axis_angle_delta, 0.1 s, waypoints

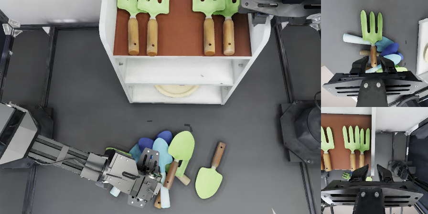R 141 -193 396, 34 -2 -94, -4 -100 1, 30. L -120 68 46, 20 11 -97, 94 -31 16, 37. Camera -160 3 791, 31 2 -95, -1 -100 -2

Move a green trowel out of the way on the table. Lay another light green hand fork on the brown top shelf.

right position: 0.0 0.0 0.0; rotation: 0.45 -0.56 0.70 0.5; gripper: 2.4
left position: 0.2 0.0 -1.1; rotation: 0.40 -0.24 0.88 0.8; gripper: 3.8
